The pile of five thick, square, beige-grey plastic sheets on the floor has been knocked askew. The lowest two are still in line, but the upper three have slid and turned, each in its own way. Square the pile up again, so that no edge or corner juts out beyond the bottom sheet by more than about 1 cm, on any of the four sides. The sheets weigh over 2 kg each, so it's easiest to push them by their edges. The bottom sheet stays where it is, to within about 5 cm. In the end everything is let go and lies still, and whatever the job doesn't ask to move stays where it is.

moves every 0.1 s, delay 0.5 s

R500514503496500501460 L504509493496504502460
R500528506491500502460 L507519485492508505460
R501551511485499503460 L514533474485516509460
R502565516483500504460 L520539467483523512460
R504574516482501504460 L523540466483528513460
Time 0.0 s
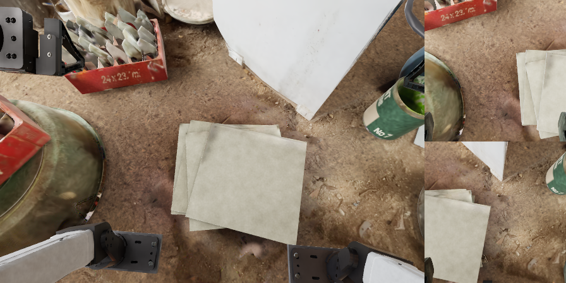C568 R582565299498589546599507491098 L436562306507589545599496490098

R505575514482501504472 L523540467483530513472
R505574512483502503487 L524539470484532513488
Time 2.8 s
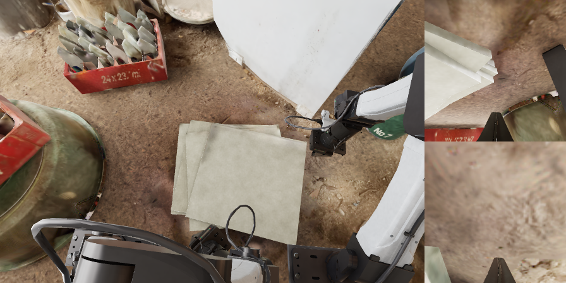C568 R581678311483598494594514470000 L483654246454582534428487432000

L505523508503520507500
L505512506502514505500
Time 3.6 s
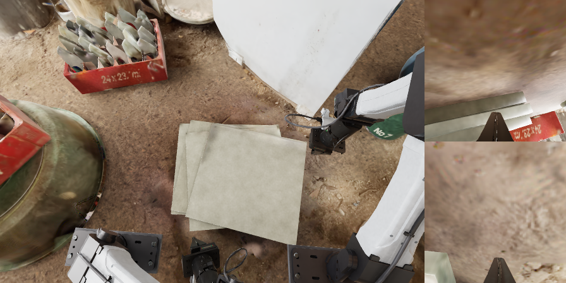C568 R581678313483598495594515470000 L481678246465573559406475476000

hold
hold
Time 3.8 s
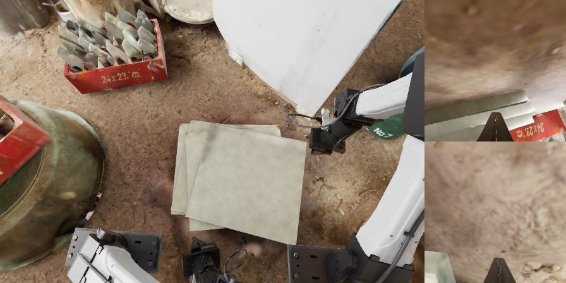C568 R581678313483598495594515470000 L481678246466572560406474477000

hold
hold
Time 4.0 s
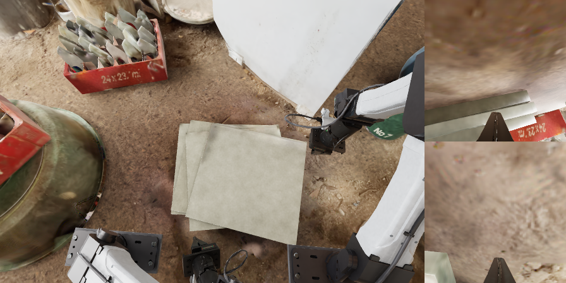C568 R581678313483598495594515470000 L482679246467573560406475478000

R494501504
R488501509
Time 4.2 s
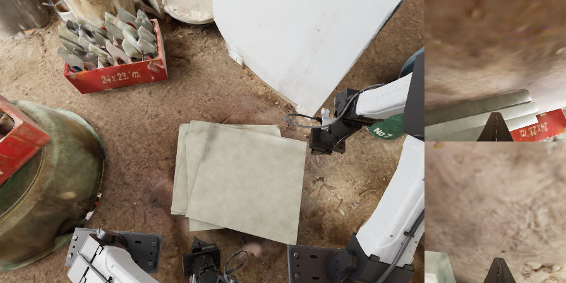C568 R581678313483598495594515470000 L482679246467572561406475479000

R485501508
R486500505
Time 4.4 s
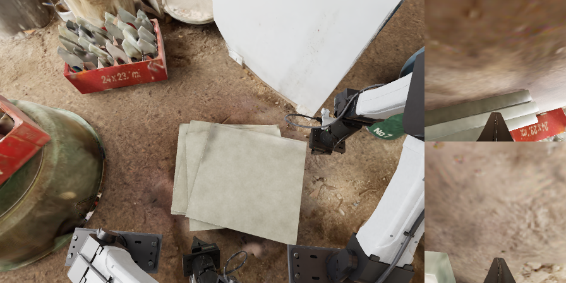C568 R581678313483598495594515470000 L482679246467572561406474480000

R488500501499502501500
R489500501500502502500
R483498505502501506500
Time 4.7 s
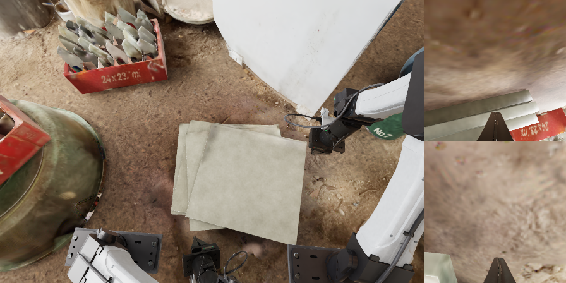C568 R580678314483598495594515471000 L482679246467572561405474480000

R475495510503500510500
R469493513505498513500
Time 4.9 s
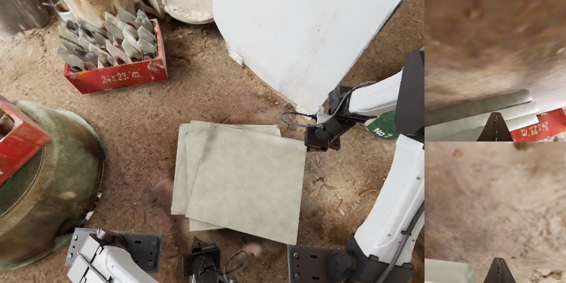C568 R577678315483598496595515472000 L482679246467572561405474480000

R463491518507497516500
R459490522507495515500
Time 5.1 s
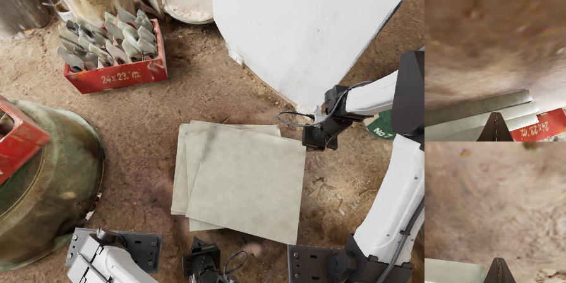C568 R576678316483599495595515472000 L482679246467572561405474480000

R454490526506494515500
R450490530506492516500
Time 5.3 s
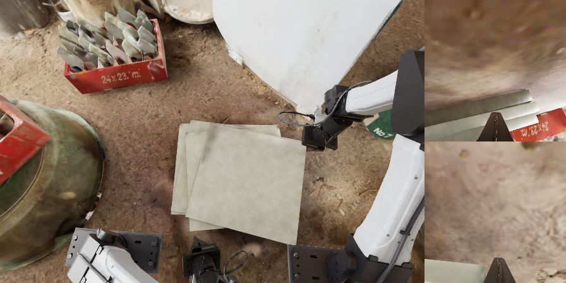C568 R576678316484599496594514471000 L482679246467572561405474480000

R449491529506491516500
R449492527506491516500
